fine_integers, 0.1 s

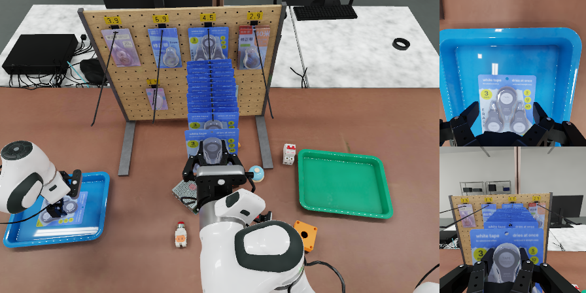R 369 15 441, 99 5 -16, 6 -100 0, 47. L 378 538 65, -1 9 -100, -100 -8 0, 89. Camera -4 -2 1010, 55 0 -84, 0 -100 0
36860,1509,44125,-23655,-649,-20111,4715,37773,53850,6537,-22658,20897,1036,8890

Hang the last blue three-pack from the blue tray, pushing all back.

37974,1624,44218,-23702,-638,-20044,696,37927,53974,5298,-22642,20889,985,8940
